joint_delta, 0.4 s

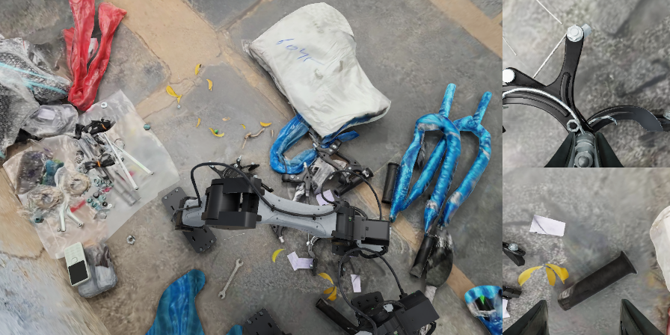R joints -9 73 63 -70 2 11, 231 -253 157, 16 -5 -99, -34 -94 0, 47. L joints -44 114 87 -44 1 1, 326 -103 79, 22 -24 -95, -71 -70 1, 14. Camera 67 -7 1068, 16 22 -96, 81 -59 0

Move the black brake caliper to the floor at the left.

R500500500500500500501 L500471516489496502486
